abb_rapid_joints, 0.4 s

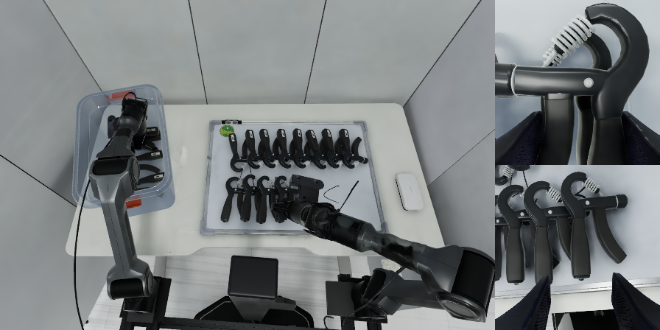R joints 61 76 -47 -25 47 81, 208 -99 166, 44 15 -89, -10 -97 -21, 46. L joints 8 135 -110 19 58 -103, 506 426 52, 17 30 -94, 96 15 22, 56. Camera -89 6 961, 47 2 -88, 3 -100 -1
T_ROB_R: MoveAbsJ [60.7,75.7,-47.0,-25.1,47.1,80.9], vmax, fine, tool0;
T_ROB_R: g_MoveTo 46.2;
T_ROB_L: MoveAbsJ [7.9,135.2,-109.6,19.3,57.9,-102.9], vmax, fine, tool0;
T_ROB_L: g_MoveTo 56.3;

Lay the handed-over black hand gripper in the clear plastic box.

T_ROB_R: g_MoveTo 46.0;
T_ROB_L: MoveAbsJ [8.1,135.7,-108.9,19.9,56.2,-103.8], vmax, fine, tool0;
T_ROB_L: g_MoveTo 15.4;
